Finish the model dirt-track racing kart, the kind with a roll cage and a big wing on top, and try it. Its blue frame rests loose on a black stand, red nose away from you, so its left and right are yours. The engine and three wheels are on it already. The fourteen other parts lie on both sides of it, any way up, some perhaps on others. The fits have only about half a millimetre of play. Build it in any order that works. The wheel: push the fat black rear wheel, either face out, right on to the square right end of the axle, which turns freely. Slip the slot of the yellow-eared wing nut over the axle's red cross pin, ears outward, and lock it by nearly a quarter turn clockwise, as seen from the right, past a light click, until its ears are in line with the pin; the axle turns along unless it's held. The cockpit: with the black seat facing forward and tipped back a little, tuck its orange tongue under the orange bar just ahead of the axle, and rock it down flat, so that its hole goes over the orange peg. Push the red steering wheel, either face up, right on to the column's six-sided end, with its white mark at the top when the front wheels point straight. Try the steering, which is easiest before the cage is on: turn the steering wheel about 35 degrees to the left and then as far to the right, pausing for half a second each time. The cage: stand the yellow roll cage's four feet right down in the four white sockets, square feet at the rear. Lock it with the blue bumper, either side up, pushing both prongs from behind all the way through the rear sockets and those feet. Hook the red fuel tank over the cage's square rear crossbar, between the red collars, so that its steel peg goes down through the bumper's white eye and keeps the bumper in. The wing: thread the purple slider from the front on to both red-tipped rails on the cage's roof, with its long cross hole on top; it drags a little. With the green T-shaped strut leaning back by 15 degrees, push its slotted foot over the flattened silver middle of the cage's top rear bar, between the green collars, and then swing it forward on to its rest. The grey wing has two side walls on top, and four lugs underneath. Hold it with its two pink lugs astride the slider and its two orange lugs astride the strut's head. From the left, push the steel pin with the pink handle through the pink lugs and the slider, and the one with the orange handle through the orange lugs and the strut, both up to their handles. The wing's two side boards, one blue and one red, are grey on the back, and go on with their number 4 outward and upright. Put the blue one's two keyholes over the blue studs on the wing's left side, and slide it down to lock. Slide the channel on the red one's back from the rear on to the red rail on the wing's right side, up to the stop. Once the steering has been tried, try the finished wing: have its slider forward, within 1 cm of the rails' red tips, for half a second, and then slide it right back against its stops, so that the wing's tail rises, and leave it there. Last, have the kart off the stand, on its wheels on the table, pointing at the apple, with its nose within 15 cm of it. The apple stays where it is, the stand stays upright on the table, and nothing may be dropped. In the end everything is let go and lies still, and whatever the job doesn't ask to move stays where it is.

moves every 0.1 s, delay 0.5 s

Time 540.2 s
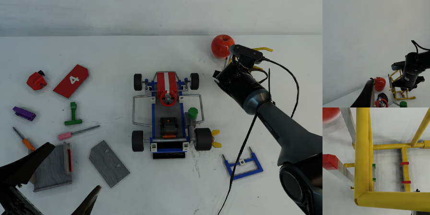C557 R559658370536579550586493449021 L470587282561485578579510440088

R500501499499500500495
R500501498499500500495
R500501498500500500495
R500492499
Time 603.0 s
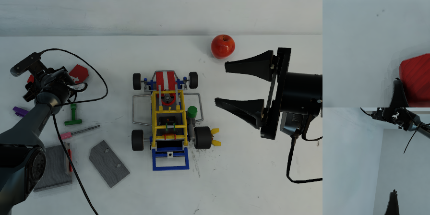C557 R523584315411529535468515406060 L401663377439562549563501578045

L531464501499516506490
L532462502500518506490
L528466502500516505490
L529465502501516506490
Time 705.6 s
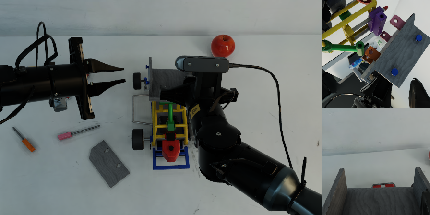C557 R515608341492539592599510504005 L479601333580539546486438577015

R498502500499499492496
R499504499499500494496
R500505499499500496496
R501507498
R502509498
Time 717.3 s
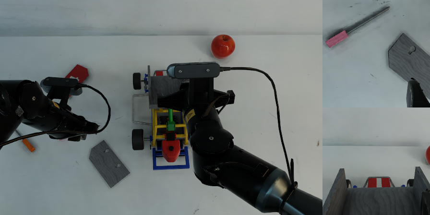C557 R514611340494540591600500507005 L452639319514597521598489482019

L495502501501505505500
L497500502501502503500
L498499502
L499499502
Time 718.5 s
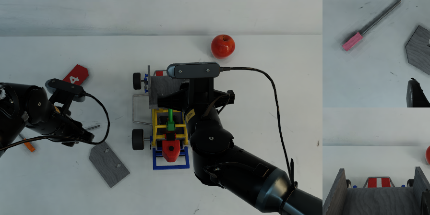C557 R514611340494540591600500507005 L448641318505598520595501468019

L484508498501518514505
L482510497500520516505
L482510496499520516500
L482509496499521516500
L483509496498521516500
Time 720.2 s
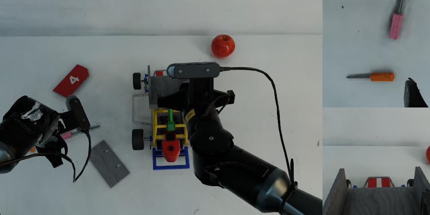C557 R514611340494540591600500507005 L432647318471592526541537416024

L487507499493520515500
L487507499493520515500
L487508499493520516500
L488509499492521516500
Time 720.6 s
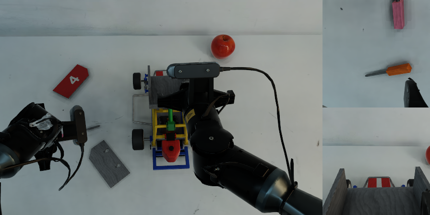C557 R514611340494540591600500507005 L427648319462588529514537408024

L488509499492521515500
L488510499491521515500
L488511498491521515500
L487514497491521515500
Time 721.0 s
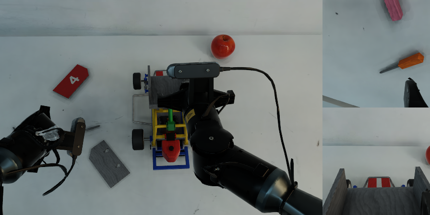C557 R514611340494540591600500507005 L423649319455583534488532406024

L486515496492519514500
L487512496493513510500
L489511496494509507500
L490510495495507505500
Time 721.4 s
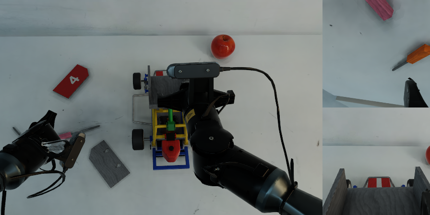C557 R514611340494540591600500507005 L420651320451578539462521410024

L490511493495507504500
L490512493495506504500
L490511493495506504500
L491511493496506504500
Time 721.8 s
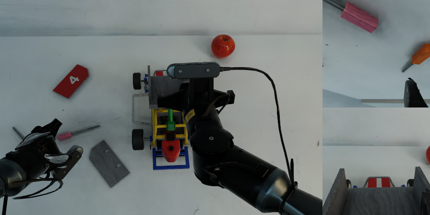C557 R514611340494540591600500507005 L418655320450575544443510419024

L492510493496504504500
L493507494497502503500
L494505494
L494504494
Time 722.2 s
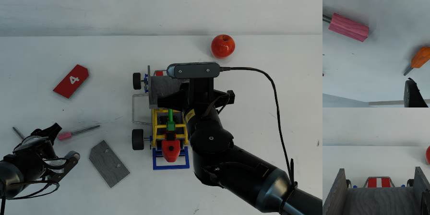C557 R514611340494540591600500507005 L416657320451575546436505423024

L494504494
L494504494
L495503495
L497502497
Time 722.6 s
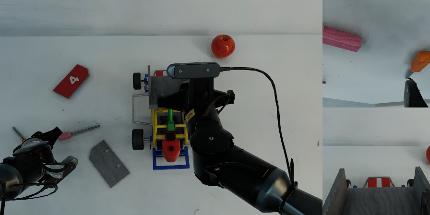C557 R514611340494540591600500507005 L415659320452574547432502427024

L498501499
L499500499
hold
hold
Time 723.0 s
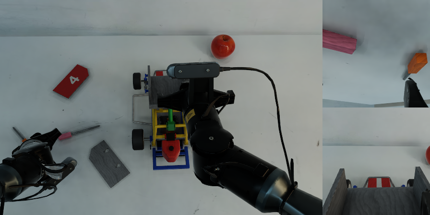C557 R514611340494540591600500507005 L414660319451574546432501427024

L495507504
L490512508
L490513509
L493511511
L495508512
L496506512
L497504511
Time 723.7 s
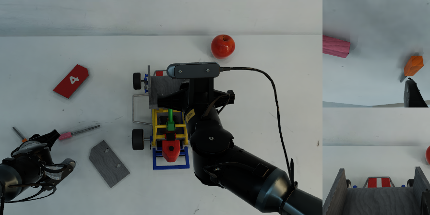C557 R514611340494540591600500507005 L413661318450575545433499426024

L498503509
L498502509
L498503509
L497503510
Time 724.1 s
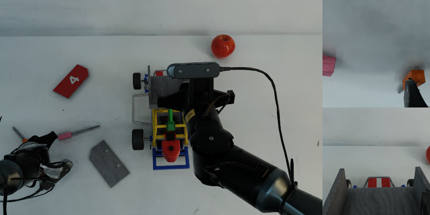C557 R514611340494540591600500507005 L409667320450575544433498426024

L499501509
L500500507
L502500504
L502500504
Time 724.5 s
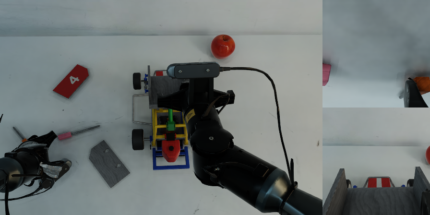C557 R514611340494540591600500507005 L408668321450575544433498426024

L502500504
L502500504
L502500503
L501500502
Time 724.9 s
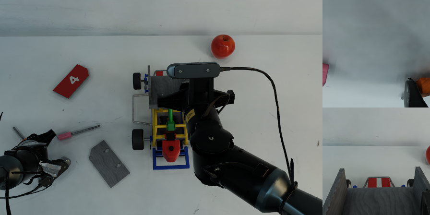C557 R514611340494540591600500507005 L407669322450574544433499426024

hold
L501500501500500500476
L501500500500500500476
L500500499500500500489
L500500499500500500489
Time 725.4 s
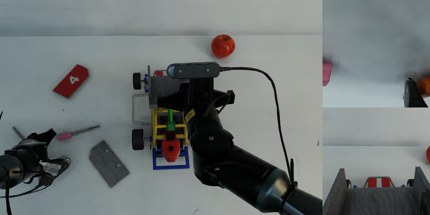C557 R514611340494540591600500507005 L407669323450574545433500426024

L500500499500500500489
hold
hold
hold
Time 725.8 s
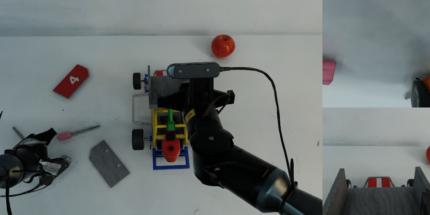C557 R514611340494540591600500507005 L407669324451575545432500426011

hold
L500492499
L500484499
L500477500
L500472501
L499477502
L498485502
L498490502
L498492502
L498492502
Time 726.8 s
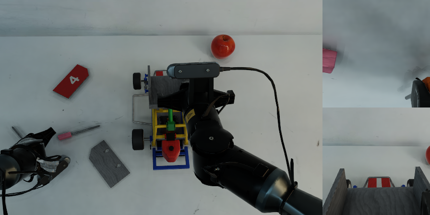C557 R514611340494540591600500507005 L408666323452575545432500427011

L498492502
L498493502
L498496501
L499498501
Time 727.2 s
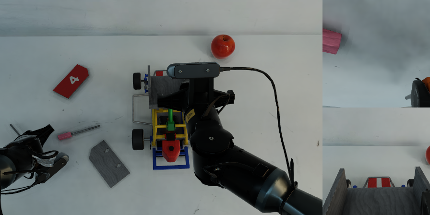C557 R514611340494540591600500507005 L408663323452576545432500427011

hold
hold
hold
hold
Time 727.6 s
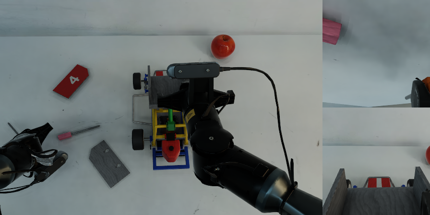C557 R514611340494540591600500507005 L407661323451575545433500426011

L501487502504494498490
L503474503507487496490
L504472501508482493490
L506476498508481490490
L506485495507481488490
L506489494507480488490
L507493494507480487490
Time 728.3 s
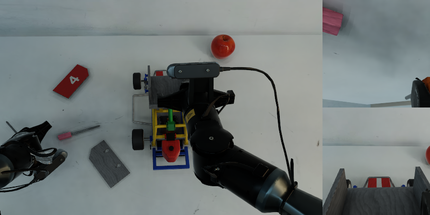C557 R514611340494540591600500507005 L407659324450574545435502424011

L508494494507480486490
L509496494507480485490
L509497494506480485490
L510498494506480485490
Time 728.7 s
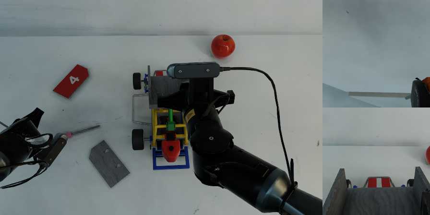C557 R514611340494540591600500507005 L408650324448576540457517411011

L510499494506480485490
L510500495506480485490
L510500495506480485490
L511500496506480485490
